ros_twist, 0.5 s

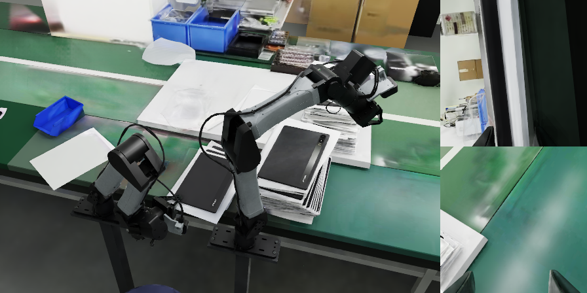R 240 -518 361, 49 -61 -62, -83 -55 -11, 45. L 106 21 -3, 91 -38 -14, -11 10 -99, 25. Camera -739 -362 1007, 74 21 -64, 27 -96 0

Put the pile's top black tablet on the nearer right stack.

right_twist: {linear: {x: -0.039, y: -0.013, z: 0.025}, angular: {x: -0.05, y: 0.02, z: -0.04}}
right_gripper: {position: 0.046}
left_twist: {linear: {x: 0.002, y: 0.002, z: 0.023}, angular: {x: 0.01, y: -0.02, z: 0.00}}
left_gripper: {position: 0.000}
